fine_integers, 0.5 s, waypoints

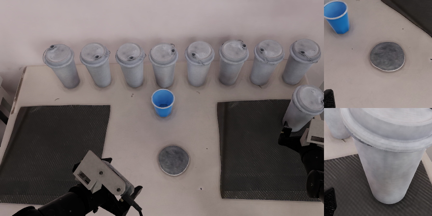R 364 -377 108, 85 -20 -48, -22 -97 0, 93. L 211 93 203, 57 -53 -63, -68 -73 0, 93. Camera -2 -14 848, 52 2 -86, -1 -100 -3
36395,-37697,10796,25953,-2954,15323,9264,21131,9291,20291,24095,-9437,11430,9279

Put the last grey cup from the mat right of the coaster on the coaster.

42338,-39247,7377,25033,-3183,16677,9380,21126,9293,20287,24097,-9447,11433,9380
